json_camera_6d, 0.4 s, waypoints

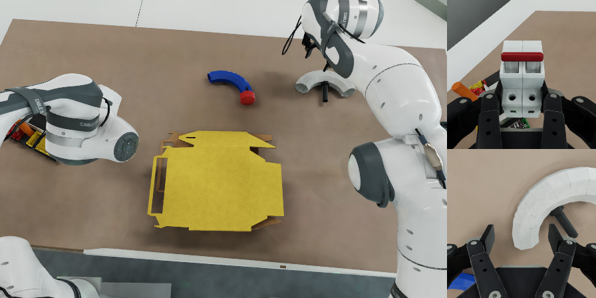R 298 -277 1101, -6 42 91, 71 65 -25, 70. L -440 -141 944, -68 -40 61, 73 -37 57, 39. Camera 965, 2 -43 -90
{"right": {"position": [0.298, -0.277, 1.101], "rotation": [0.698, -0.631, 0.339, 0.714, 0.652, -0.254], "gripper": 0.070}, "left": {"position": [-0.440, -0.141, 0.944], "rotation": [0.009, -0.837, -0.546, 0.732, -0.367, 0.575], "gripper": 0.039}}

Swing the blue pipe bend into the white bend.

{"right": {"position": [0.315, -0.277, 1.108], "rotation": [0.724, -0.617, 0.309, 0.690, 0.654, -0.311], "gripper": 0.070}, "left": {"position": [-0.477, -0.076, 0.939], "rotation": [-0.324, -0.723, -0.610, 0.581, -0.661, 0.475], "gripper": 0.000}}
